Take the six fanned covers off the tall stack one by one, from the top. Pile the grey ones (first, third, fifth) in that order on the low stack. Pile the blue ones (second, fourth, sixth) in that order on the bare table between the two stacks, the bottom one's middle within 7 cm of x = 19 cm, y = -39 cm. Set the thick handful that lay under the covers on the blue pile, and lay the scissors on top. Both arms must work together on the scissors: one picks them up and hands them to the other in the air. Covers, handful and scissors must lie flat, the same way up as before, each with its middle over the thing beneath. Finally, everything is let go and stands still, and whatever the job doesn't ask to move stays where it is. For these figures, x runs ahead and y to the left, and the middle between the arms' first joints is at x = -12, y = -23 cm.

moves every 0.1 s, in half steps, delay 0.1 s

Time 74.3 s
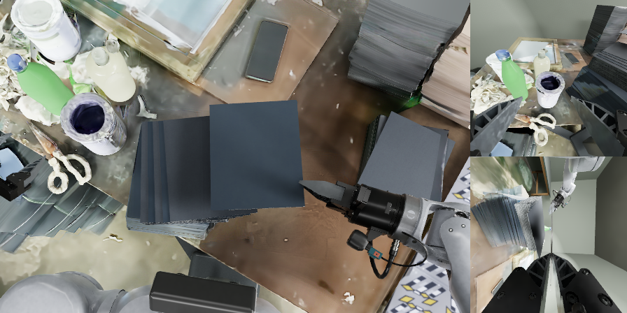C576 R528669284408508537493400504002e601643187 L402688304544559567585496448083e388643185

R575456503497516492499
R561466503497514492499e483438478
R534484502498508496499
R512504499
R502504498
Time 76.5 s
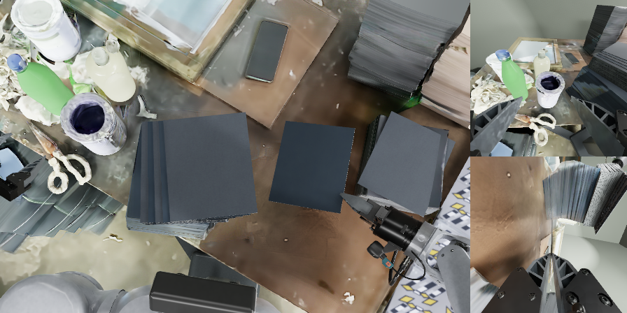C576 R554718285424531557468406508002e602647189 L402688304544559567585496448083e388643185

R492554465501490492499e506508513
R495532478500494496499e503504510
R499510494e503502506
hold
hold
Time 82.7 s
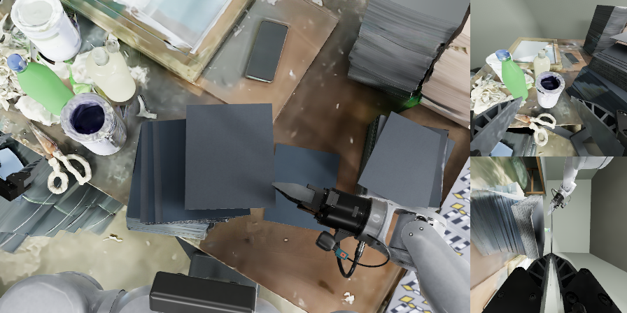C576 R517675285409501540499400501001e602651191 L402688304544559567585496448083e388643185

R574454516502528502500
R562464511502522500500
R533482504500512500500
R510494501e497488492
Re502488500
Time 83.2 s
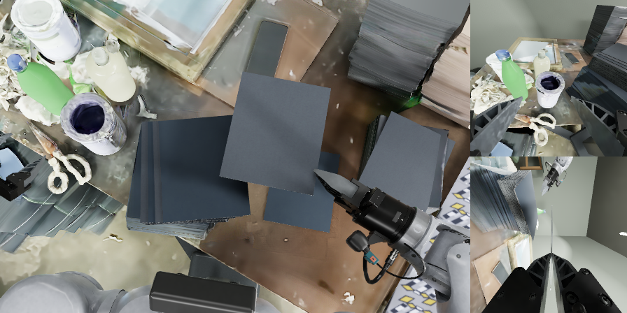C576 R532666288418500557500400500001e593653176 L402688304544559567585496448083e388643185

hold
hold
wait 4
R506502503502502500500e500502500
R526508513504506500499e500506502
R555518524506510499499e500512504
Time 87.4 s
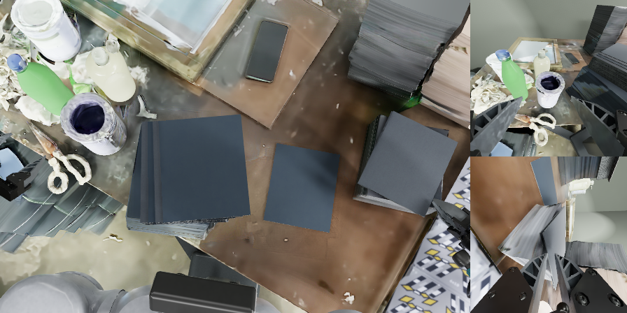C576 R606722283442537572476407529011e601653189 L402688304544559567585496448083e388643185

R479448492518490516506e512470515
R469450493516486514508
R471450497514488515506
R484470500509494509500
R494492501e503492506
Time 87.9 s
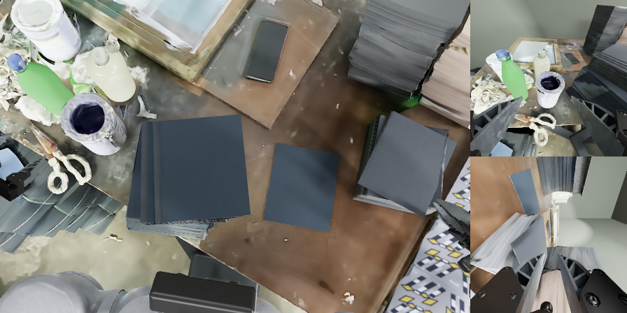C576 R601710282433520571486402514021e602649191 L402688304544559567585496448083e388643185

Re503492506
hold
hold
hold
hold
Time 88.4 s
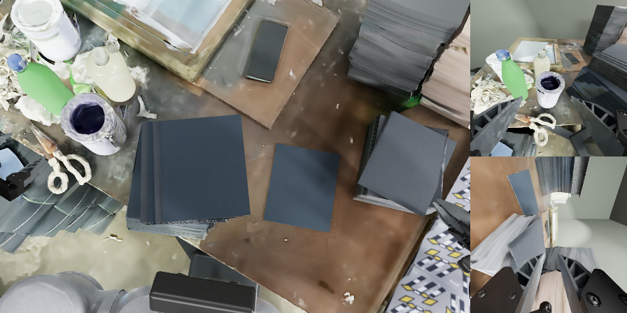C576 R600709282432519571487402514021e603648191 L402688304544559567585496448083e388643185

hold
R492500503500498500500e500498502
R467498512502492500500e503496506
R432494524504486500500e505494511
R397488532506480501500e506490515
R367482533506474503500e508490519
R342476528507472505500e509490523
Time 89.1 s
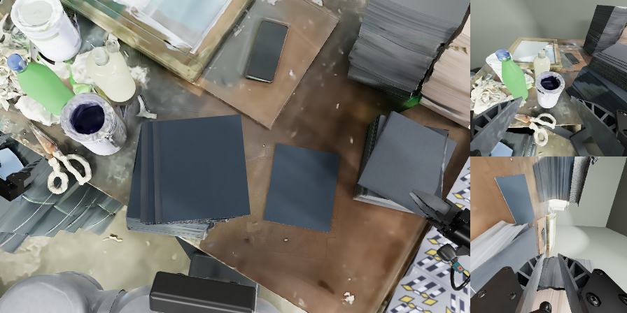C576 R585708287425517564485401509021e603647194 L402688304544559567585496448083e388643185

R325468520509472507500e509488527
R315464505507470509500e509490529
R312458489503470512500e509492529
R318448475501472512500e507494527
R333446463501476512500e507494525
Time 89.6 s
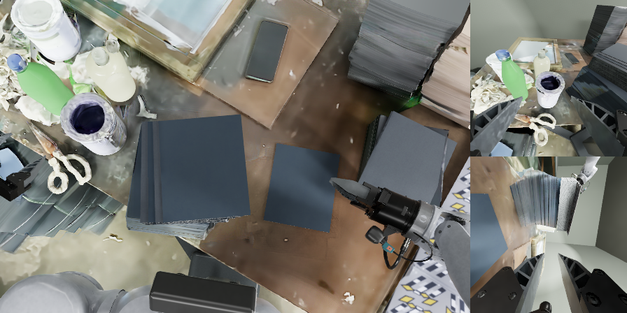C576 R541699290411508545491400500021e606645200 L402688304544559567585496448083e388643185

R354448456499478512500e505496524
R380454453497482510500e505498522
R413462462499486508500e504500514
R448478472499492506500e501500510
R481490488e500500504
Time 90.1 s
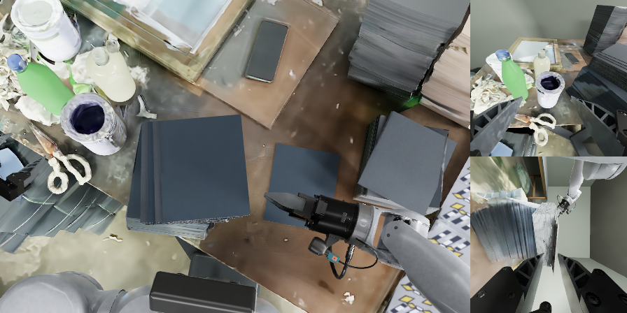C576 R511687281405500532499400499021e607644205 L402688304544559567585496448083e388643185

R496500496
hold
hold
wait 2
R492496503
R485492506
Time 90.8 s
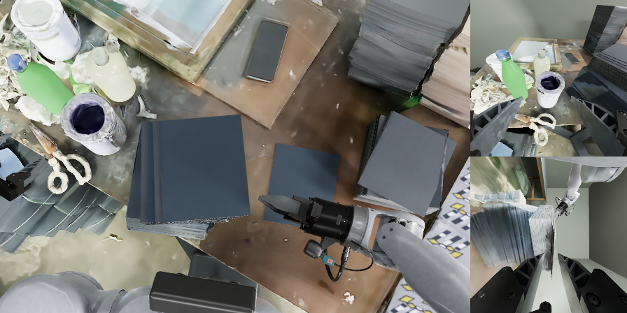C576 R509687280405500531500400500021e607644206 L402688304544559567585496448083e388643185

R478490505
R476492505
R476494505
R476496505
R484498502500498500479
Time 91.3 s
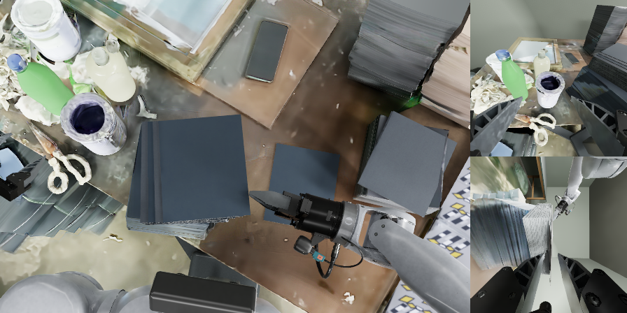C576 R505685282405500532500400500021e607644209 L402688304544559567585496448083e388643185

R492498499500498500479
R498500500500498500491
hold
hold
hold
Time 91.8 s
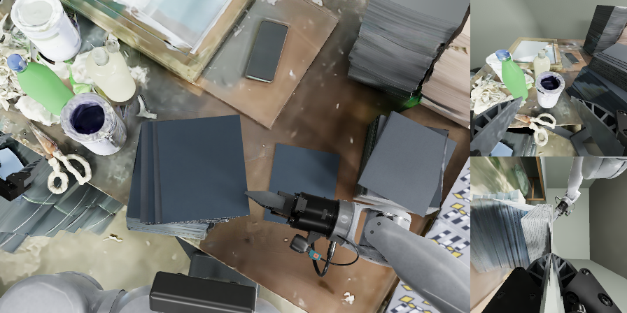C576 R503685282405500530500400500002e607645210 L402688304544559567585496448083e388643185

R512480501500502498499
R522462501
R549448504500508496499
R571446504499514492499
R585444506501520490499
R589444508499520490499
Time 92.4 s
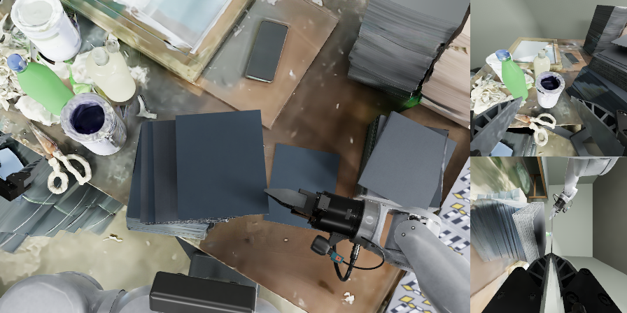C576 R513676282406505535496400503002e604643194 L402688304544559567585496448083e388643185

R589444506499520490499
R587448506499518490499
R573458504499516490499
R561468503497514492499
R534484502498508496499e488474485
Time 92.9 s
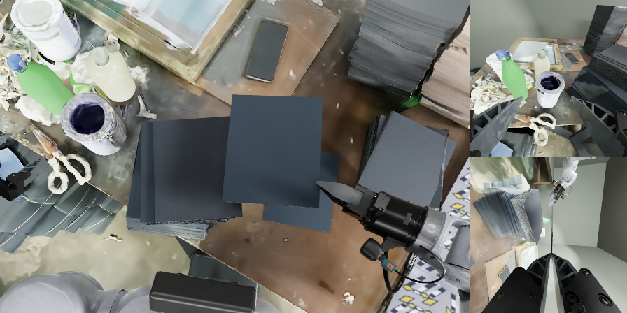C576 R533663283413513547489401506002e595641177 L402688304544559567585496448083e388643185

R514498502e498482498
R502504500
hold
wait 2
R505508506e502502504
R518528520500506500499e509502511
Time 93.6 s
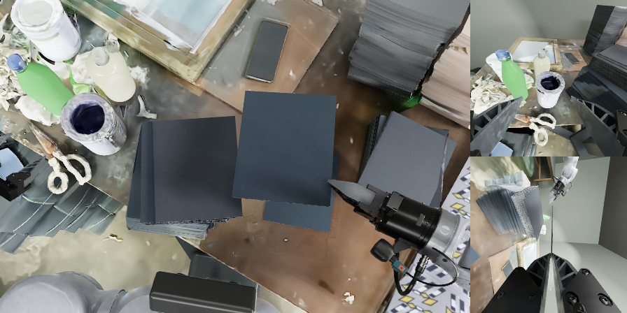C576 R536662283414514549488401507002e594638175 L402688304544559567585496448083e388643185

R536556536498514498499e515502522
R549588545496518496499e522502532
R553616542495518493499e527504541
R550640531495514489499e530506549
R541654509496508484499e528508553
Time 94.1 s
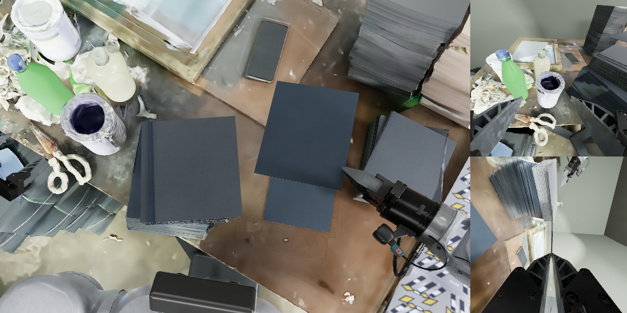C576 R547682293423519561483402509002e598639182 L402688304544559567585496448083e388643185

R530660484496500482499e527508555
R518654460498492482499e524510554
R506638443498486482499e520510548
R497614436498482486499e515510541
R493584440499482490499e512508533
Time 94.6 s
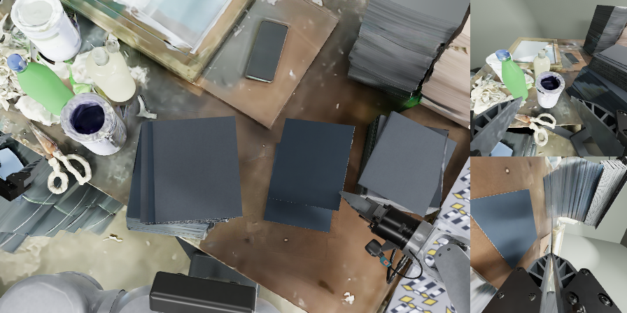C576 R554718285425531558467406508002e604641194 L402688304544559567585496448083e388643185

R495550460497488494499e506504521
R496520484e503502508
R498506496
hold
hold
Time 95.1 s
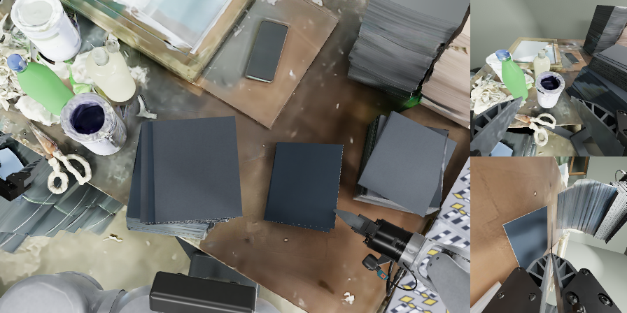C576 R553727279422534552463407506002e605643198 L402688304544559567585496448083e388643185

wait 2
R500510498
R500520500
R500524500498500498514
R500524498498500498505
R502524498491502495500
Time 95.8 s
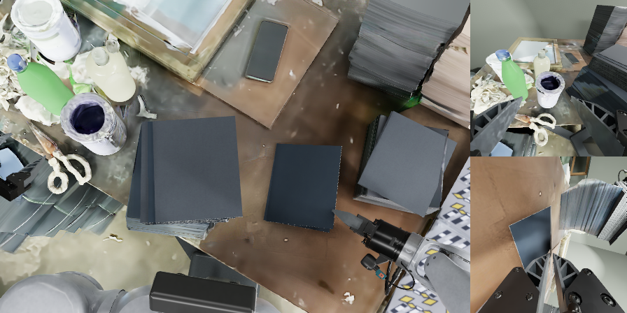C576 R553731279422535552462408506006e606643201 L402688304544559567585496448083e388643185

R504526498483502492500
R502520500483502490508
R502520504483502488508
R500518504483504490507
R500518504485504490500
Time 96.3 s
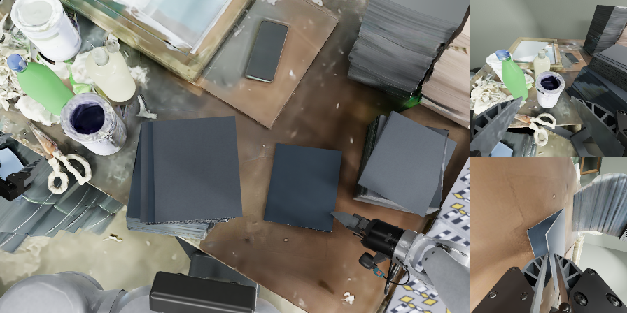C576 R554738278427550547454414521010e606643201 L402688304544559567585496448083e388643185

R498520502487502489500
R498518502487502489500
R502512500489502493500
R506506497494502497500
R505496493500500502500
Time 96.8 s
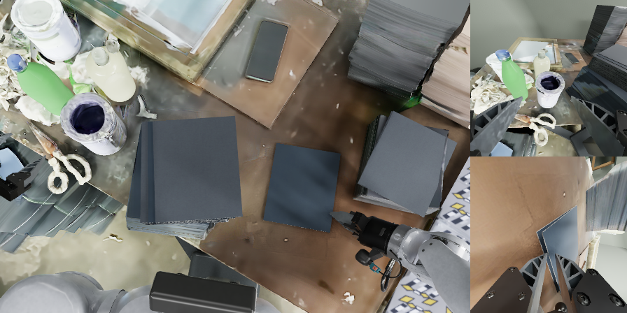C576 R555743278433561542448421532012e606643202 L402688304544559567585496448083e388643185

R503486492505500507500
R481464496510498519500
R458448499515496526500
R444438500518494530500
R439436499518494532500
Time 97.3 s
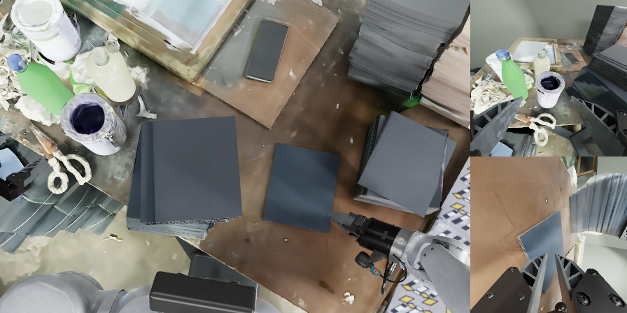C576 R550734278424547545460411523012e606643200 L402688304544559567585496448083e388643185

R432430500518492532505
R425424499516492530505
R420416501513490527500
R420414501511488525500
R420410503510488519500
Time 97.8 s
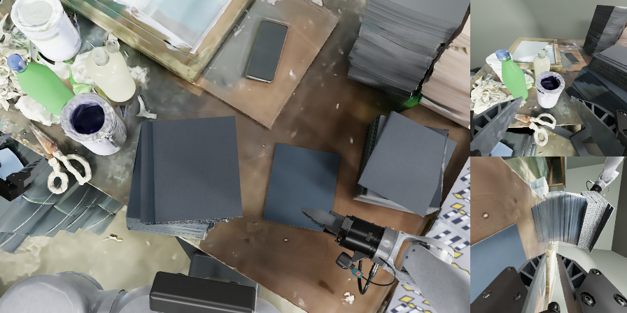C576 R532715278412518544484402509016e606644202 L402688304544559567585496448083e388643185

R420410503508488515500
R420408505508488515500
R420410503508488515500
R430422500505488511505
R442436501505490509505
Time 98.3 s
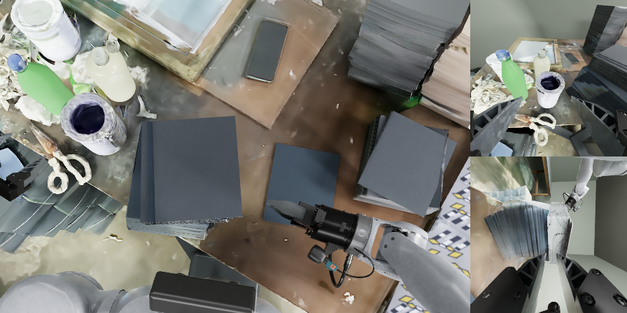C576 R512694279407504535497400502017e607644204 L402688304544559567585496448083e388643185

R468462500505494506500
R488486499
hold
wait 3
R492494503
R483490506
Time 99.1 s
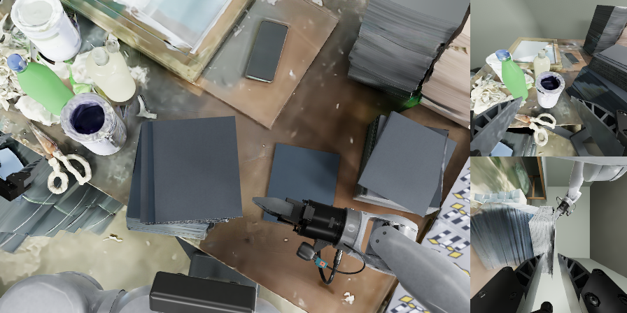C576 R506687279405500532500400500020e607644207 L402688304544559567585496448083e388643185

R477490507
R476494505
R476496505
R474498505
R484500502500498500480
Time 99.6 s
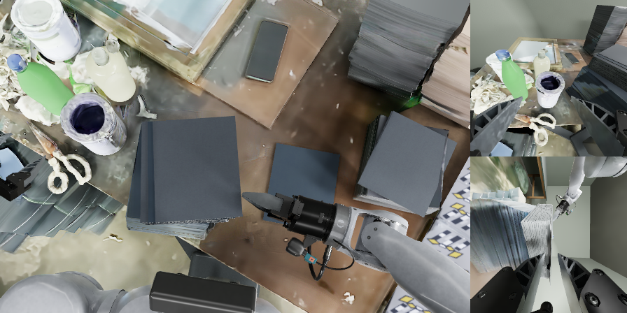C576 R501686281406500533500400500020e608645211 L402688304544559567585496448083e388643185

R494500499498498500480
R498500500498500500492
hold
hold
hold
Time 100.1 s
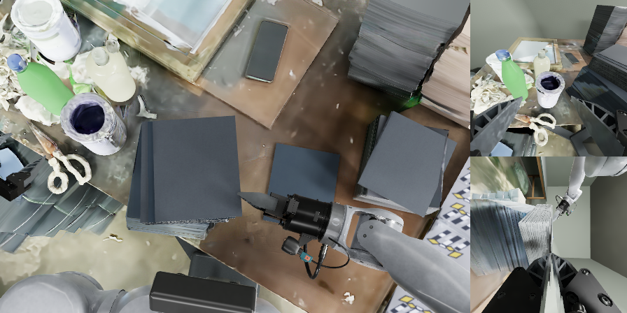C576 R500686282405500532500400500002e608645212 L402688304544559567585496448083e388643185

R510480503500502500499
R521462506
R550450518502512502499
R574446528502520500499
R584448533502524500499
R586446532504524500499
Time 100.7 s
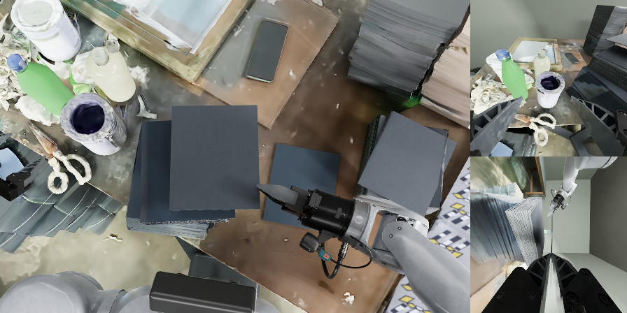C576 R510676285408500539500400501002e605644199 L402688304544559567585496448083e388643185

R574456528502520500499
R561464523502516498499
R534482512502508498499
R515492504
hold
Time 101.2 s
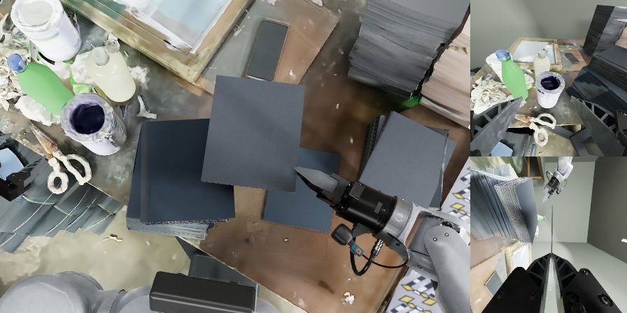C576 R523667290413500550500400500002e601644186 L402688304544559567585496448083e388643185

hold
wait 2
R509502505500502500499e500502498
R530508515504506500499e500506498
R559518525508512497499e498510496
R588528534508516497499e498516496
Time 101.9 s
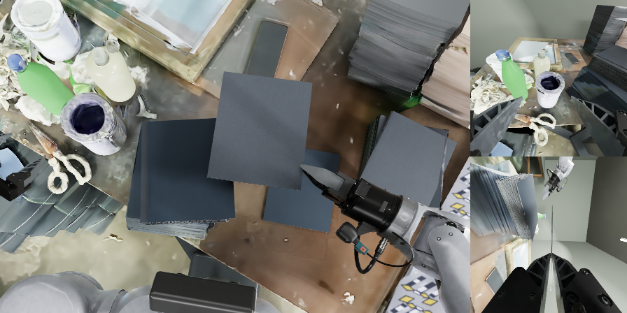C576 R528668291415500552499400498002e600645186 L402688304544559567585496448083e388643185

R611538538509518495499e498522496
R629548535509520493499e496528498
R642556526507520493499e496532498
R647566515505520493499e496534500
R647574503503520494499e496536502
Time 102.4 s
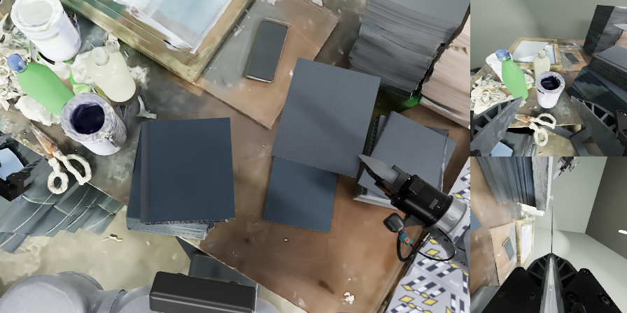C576 R558680298423500564493401491002e599650185 L402688304544559567585496448083e388643185

R642580490499520494499e494536505
R632584479495518494499e494536505
R617584468492514497499e495536509
R605580464490514499499e495534511
R588572464488512501499e497530512
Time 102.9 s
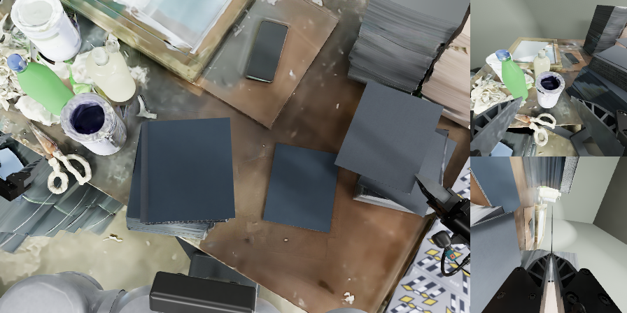C576 R590701293433505574487401496002e598659187 L402688304544559567585496448083e388643185

R572564463488510503499e497528512
R555552470490508503499e497522512
R540538477492506501499e499516508
R523522487496504500499e499510506
R509508495e500504502
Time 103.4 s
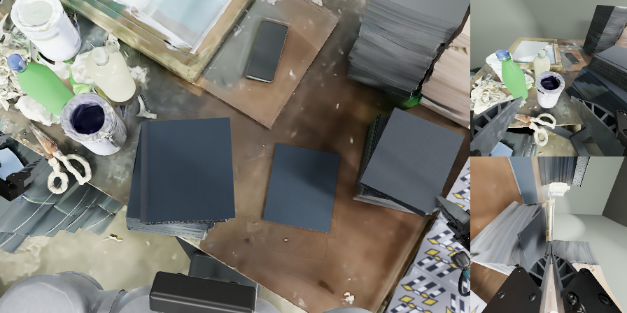C576 R604715285437511577489401505002e598664189 L402688304544559567585496448083e388643185

R502504498
hold
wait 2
R498510500
R500518500
R500522500e514486520
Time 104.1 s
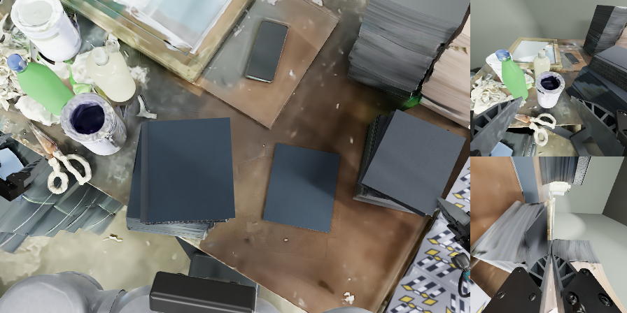C576 R605717284438511578489401506002e598665190 L402688304544559567585496448083e388643185

R500520502e517482522
R498518500485498494514
R500508502477500489508
R496504500472498485507
R494508497470498483500e507444487
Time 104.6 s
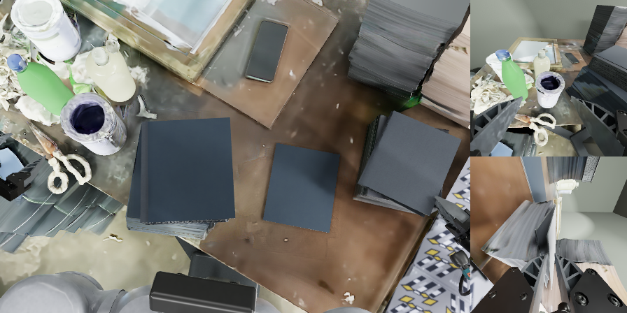C576 R606720285440523577484403516010e600660191 L402688304544559567585496448083e388643185

R495506493479500488500e509450495
R494512487483498494500
R502508480492498497500
R508496483
R494472487509496509506e507478509
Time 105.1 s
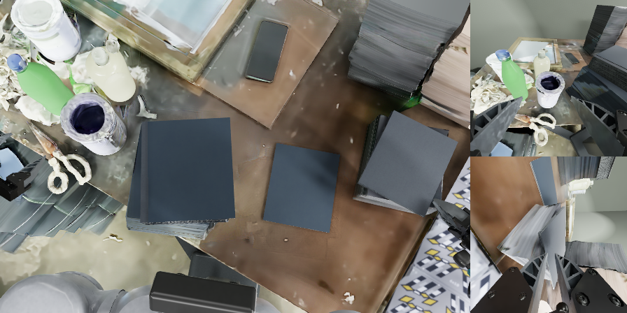C576 R606721283442537572476407529011e601652189 L402688304544559567585496448083e388643185

R479448492516492516506e510472513
R469450493514488517508
R469450495516488514505
R482472498509492509500
R494492501
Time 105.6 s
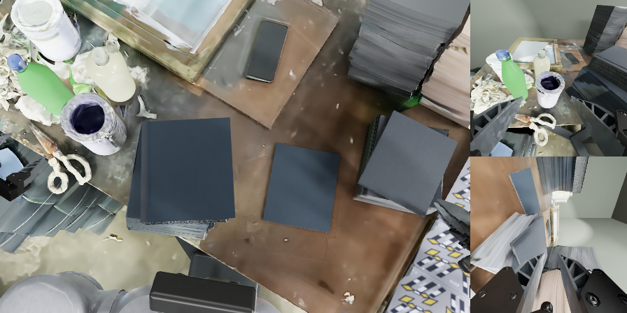C576 R601709282433520571486402514020e602649190 L402688304544559567585496448083e388643185

hold
hold
hold
R490502503e500500498
R463500512502492498500e502496504
R422496525506484499500e505494511
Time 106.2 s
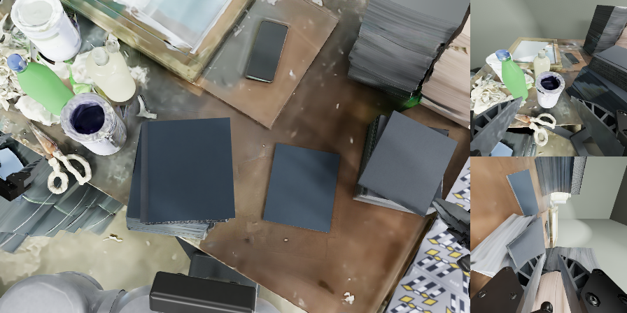C576 R599709282432519570486402514020e602648191 L402688304544559567585496448083e388643185

R385492533508478499500e508490519
R353490533510472501500e511488523
R326484528510470503500e511490529
R307476518509470507500e512490533
R297464501507470511500e510490535
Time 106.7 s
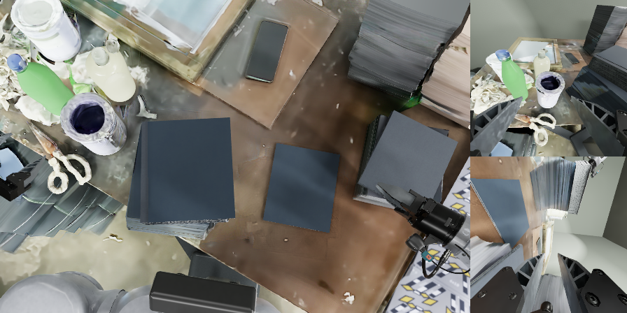C576 R566707290419515557484401503020e604646196 L402688304544559567585496448083e388643185

R297456485503472512500e510492535
R305448470502476514500e508494533
R320442456500478516500e508496533
R345444447498480514500e505498530
R373446448495484513500e505500524
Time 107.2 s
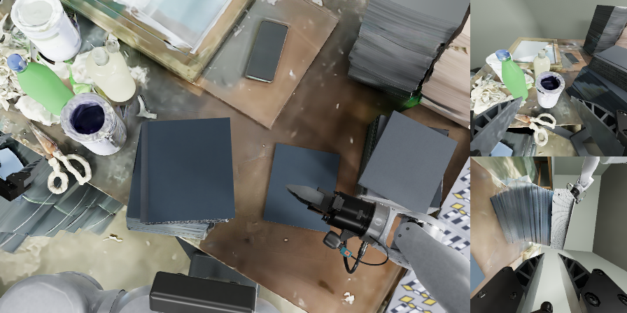C576 R519695286409505540494400498020e607645204 L402688304544559567585496448083e388643185

R408456456495490511500e502500518
R446472472497494506500e501500512
R478488486e501500506
R494496497
hold
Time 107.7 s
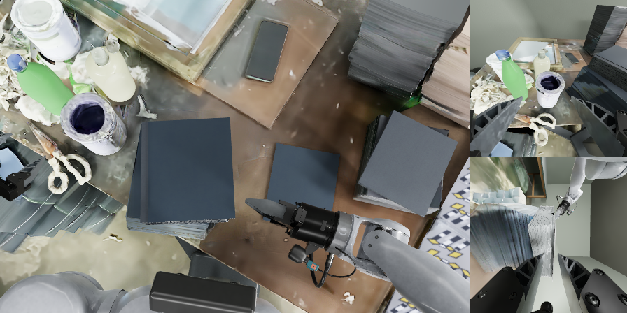C576 R503688279406500534500400500020e607645208 L402688304544559567585496448083e388643185

hold
hold
R490494501
R483492506
R479490506
R477492507
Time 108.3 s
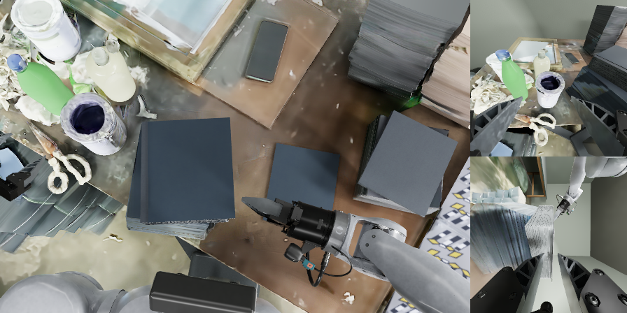C576 R501687279406500535500400501020e607645209 L402688304544559567585496448083e388643185

R477496507
R474498505
R484498502502498500480
R494498499500498500480
R498500500500498500492
